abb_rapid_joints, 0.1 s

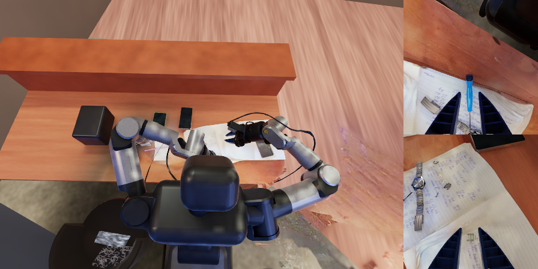R joints -42 -80 29 -114 74 -62 53, 371 -149 69, 16 62 -77, 96 -27 -1, 24. L joints 70 176 90 -123 -85 -54 -43, 231 -45 21, -4 -26 -97, -52 83 -20, 26. Camera -33 -3 1025, 40 -1 -91, 2 -100 1
T_ROB_R: MoveAbsJ [-42.0,-79.7,28.9,-114.3,73.6,-62.1,52.9], vmax, fine, tool0;
T_ROB_R: g_MoveTo 23.9;
T_ROB_L: MoveAbsJ [70.2,175.7,90.0,-123.0,-84.9,-54.3,-43.4], vmax, fine, tool0;
T_ROB_L: g_MoveTo 25.5;

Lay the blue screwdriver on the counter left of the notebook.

T_ROB_R: MoveAbsJ [-50.1,-77.3,32.0,-113.9,76.7,-68.3,58.1], vmax, fine, tool0;
T_ROB_R: g_MoveTo 23.3;
T_ROB_L: MoveAbsJ [70.3,175.7,89.9,-123.0,-84.9,-54.3,-43.2], vmax, fine, tool0;
T_ROB_L: g_MoveTo 0.0;
